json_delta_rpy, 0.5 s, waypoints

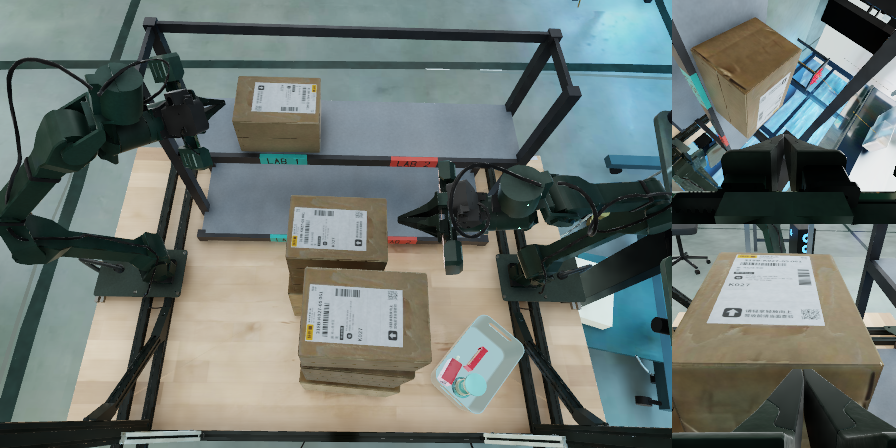R -26 -88 402, 5 96 -29, 100 -4 3, 0. L 171 242 460, 65 -67 -36, 61 19 77, 0. Camera -331 45 1028, 43 -2 -90, 0 -100 3

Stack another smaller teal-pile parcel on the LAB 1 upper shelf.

{"right": {"position": {"x": -13.6, "y": -18.6, "z": -16.3}, "rotation": {"roll": 0.7, "pitch": 0.0, "yaw": 0.6}}, "left": {"position": {"x": 0.0, "y": 0.1, "z": 0.1}}}
